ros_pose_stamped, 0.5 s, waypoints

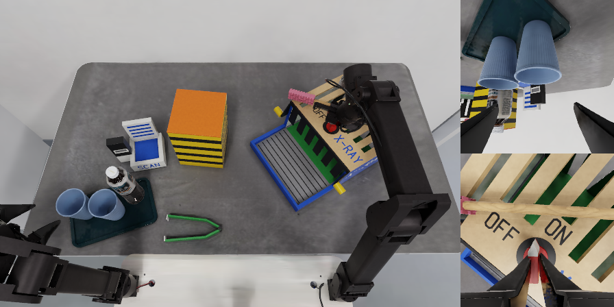R 439 -289 198, 31 0 -95, -32 -94 -11, 11. L 161 496 178, 67 -35 -65, 47 88 0, 88. Camera 2 8 893, 43 1 -90, 2 -100 0
right_pose: {position: {x: 0.4385, y: -0.2887, z: 0.1978}, orientation: {x: -0.973, y: 0.171, z: -0.155, w: 0.028}}
right_gripper: {position: 0.0114}
left_pose: {position: {x: 0.1612, y: 0.4960, z: 0.1784}, orientation: {x: 0.220, y: 0.882, z: -0.099, w: 0.405}}
left_gripper: {position: 0.0877}

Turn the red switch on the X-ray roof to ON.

right_pose: {position: {x: 0.4395, y: -0.2886, z: 0.1967}, orientation: {x: -0.866, y: 0.474, z: -0.134, w: 0.083}}
right_gripper: {position: 0.0000}
left_pose: {position: {x: 0.1566, y: 0.4940, z: 0.1957}, orientation: {x: 0.184, y: 0.895, z: -0.086, w: 0.398}}
left_gripper: {position: 0.0888}
